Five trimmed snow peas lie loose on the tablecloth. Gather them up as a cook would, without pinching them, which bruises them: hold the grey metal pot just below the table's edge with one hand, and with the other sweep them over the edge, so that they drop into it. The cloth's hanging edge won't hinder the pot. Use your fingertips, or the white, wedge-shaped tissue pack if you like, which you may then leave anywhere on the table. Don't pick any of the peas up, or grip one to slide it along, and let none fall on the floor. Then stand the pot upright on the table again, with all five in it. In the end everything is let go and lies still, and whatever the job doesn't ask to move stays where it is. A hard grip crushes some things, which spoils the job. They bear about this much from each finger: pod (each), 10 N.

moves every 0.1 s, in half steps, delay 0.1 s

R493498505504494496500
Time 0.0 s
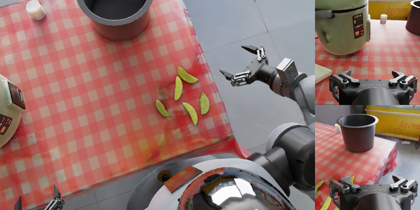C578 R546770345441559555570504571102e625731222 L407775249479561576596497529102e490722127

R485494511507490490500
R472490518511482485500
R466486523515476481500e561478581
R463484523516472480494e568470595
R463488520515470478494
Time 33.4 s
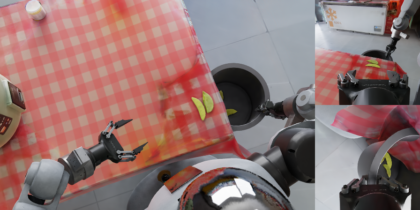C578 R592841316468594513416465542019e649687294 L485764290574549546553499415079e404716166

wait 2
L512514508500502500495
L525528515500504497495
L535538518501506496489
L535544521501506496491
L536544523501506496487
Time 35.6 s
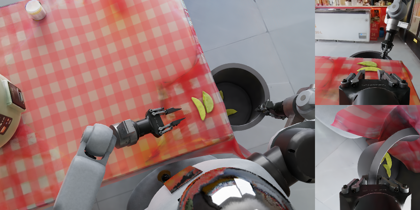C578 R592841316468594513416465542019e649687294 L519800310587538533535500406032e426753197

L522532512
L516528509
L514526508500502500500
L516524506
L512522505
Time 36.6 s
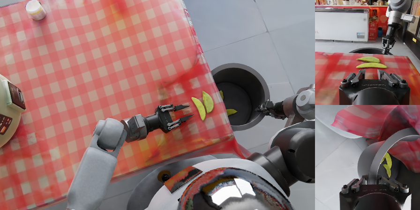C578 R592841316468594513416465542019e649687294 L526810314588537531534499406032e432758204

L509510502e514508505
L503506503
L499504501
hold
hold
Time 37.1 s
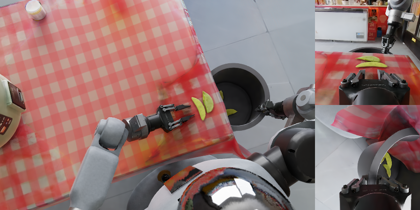C578 R592841316468594513416465542019e649687294 L527812314588537530533499406032e434759205

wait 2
L500502500
L500504500
L500504500
L500506500
L500506500
L499508499
L499510499
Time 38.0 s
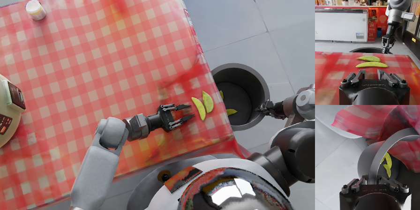C578 R592841316468594513416465542019e649687294 L527812315588536530533499405032e435759205

L499510499
L500500500500500500500
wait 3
L509504502499502501500
L519508503499504501500
L530508509499508501500
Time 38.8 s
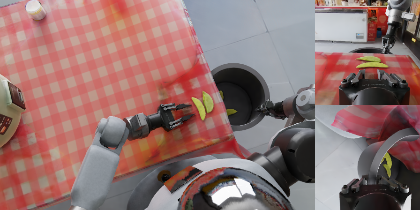C578 R592841316468594513416465542019e649687294 L528812316588536530532499405032e435759206

L534508510499508501500
L534508513499508501500
L534508510499508501500
L534508510499508501500
L534508510499508501500
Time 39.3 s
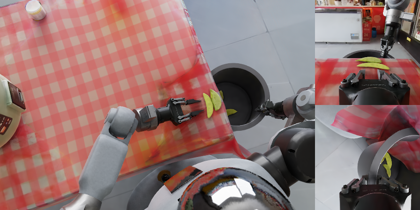C578 R592841316468594513416465542019e649687294 L537812319590536524526500403032e439760215

L536508511499508501500
L534508513500508500500
L534508510499510499500
L533508511497508500500e510492545
L533508511499508501500e507490545
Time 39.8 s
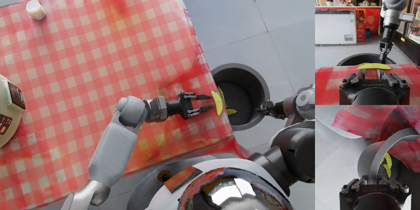C578 R592841316468594513416465542019e649687294 L546812323592536517518500402032e444760224

L534508510499508501500
L532508510499506501500
L527508509499506501500
L520506505
L510488501e489488517
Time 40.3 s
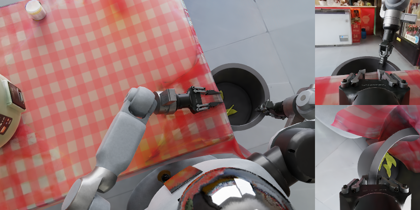C578 R592841316468594513416465542019e649687294 L553812326593536512513499401032e447759233

L503470500e475486510
L500474500
L504490498
L501502496
hold
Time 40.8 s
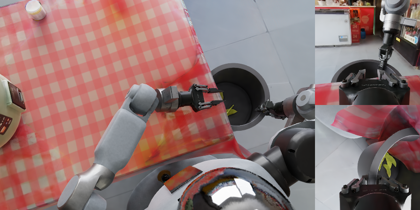C578 R592841316468594513416465542019e649687294 L554808326592537511512499401032e445757234

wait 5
R517500511 L490496493
R536500520 L478490488500498500500
R555502532 L465484482500494503505
R561502534 L458474478501492501505
R562500536 L455468475501492501507
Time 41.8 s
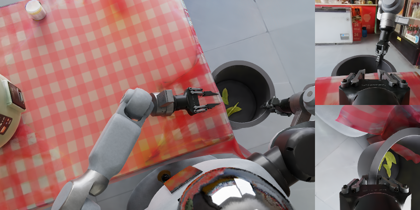C578 R598841319467593513416465541019e649685292 L549807323591538514515499401034e440757229

R562500536 L452466475500492500505
R557486536 L454464476500492500507
R551472533e516494444 L452468475501492501505
R529454527e519494420 L452468475501492501507
R514442524 L452468475501492501505
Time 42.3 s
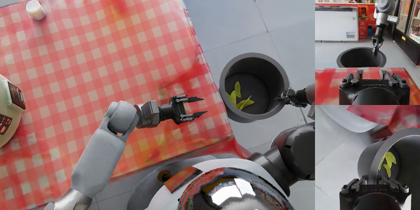C578 R611837326468594512416465541019e651684285 L536801316590540520523498403043e430755216

R497434521 L452468475501492501506
R492434517e509500419 L451468474501492501500
R496436513e508508415 L451468474501492501506
R494434516 L452468475501490501505
R490432523 L452468475501490501507
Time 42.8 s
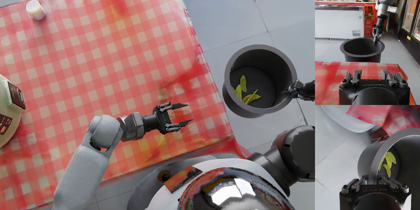C578 R611822329468594512416466542019e654682266 L523795309587542527530498405051e421750203

R494434516 L451470474500492500505
R496436513e497500451 L449470475501492501507
R498436514e497506451 L449470475501492501505
R494434519 L451470474501492501507
R492432520 L451470477500492503500
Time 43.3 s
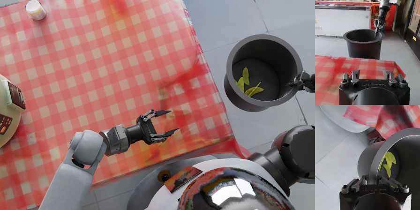C578 R610807331468594513416466542019e653680256 L510789302584543533538498407060e414742189

R495434514 L452470475500492503506e488470448
R496436513 L451470477501492501500e489468447
R496436513e496502472 L451472474501492501506
R498434511e496506472 L451474477501492501505
R492434517 L458474478501494501506
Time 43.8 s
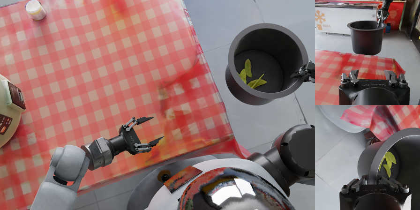C578 R609791334468594512416466542019e652678251 L497783295581544539545498411068e410733177

R487434518 L461478480500494503500
R476442511 L465478484500494503500
R466448507e500512494 L470480486501494501500
R451462506e503530500 L474482487
R438472508 L477486487501496501500
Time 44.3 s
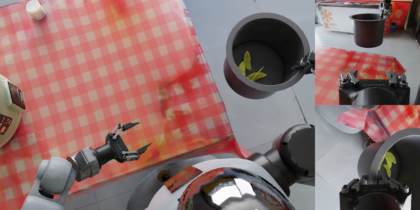C578 R604777336468594513416466542019e652677249 L487779290578546543549498413072e406723169

R434484504501496501490 L478486491501496501506
R433492498e505532524 L481488491500498500506
R435498497500496500490e504540525 L481488494501498501505
R429498500 L484490494
R429498497500496503490 L487490493501498501500e502488486
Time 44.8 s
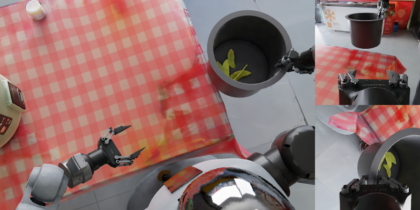C578 R588775336468594513415466541019e653683254 L482776287576546545552498414078e405716165

R433500493 L487490496
R433500496500496500490e500526544 L494494497
R433500496e500528547 L497496500
R429498497500496503490
R432498494 L499496501
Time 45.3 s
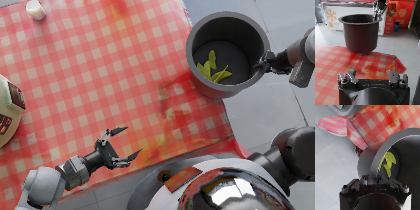C578 R572775335468594513415465539019e653687265 L480775286576547546553499415078e405714163

R435500494500494500490 L499496501
R435500494 L499496501
R435500494
R435500494500496500490
R433500496
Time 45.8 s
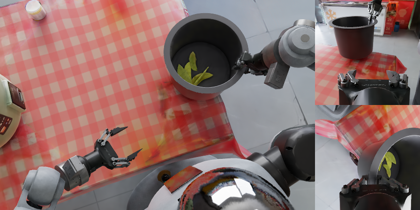C578 R556775334467594512414465537019e652686281 L480775287576546546553499415078e405714163

R433500496499496501490
R435500497499494501490
R436500498
R438502500
R443500499
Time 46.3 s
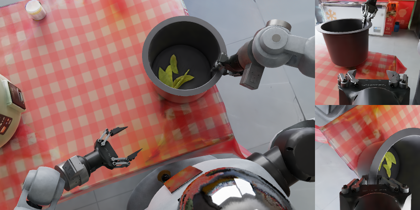C578 R540776333467594510413465535019e646684301 L480775287576546546553499415078e405714163

R462500500501496499490
R472506504
R476512505
R479514502
R486512501
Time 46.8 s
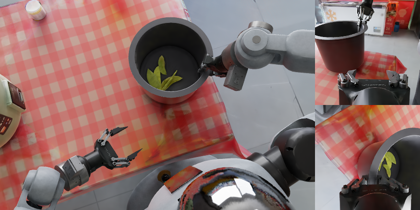C578 R532777333467594510412465533019e639682313 L480775287576546546553499415078e405714163

R493512502
R499512504
R500512506
R500512506
R499512504
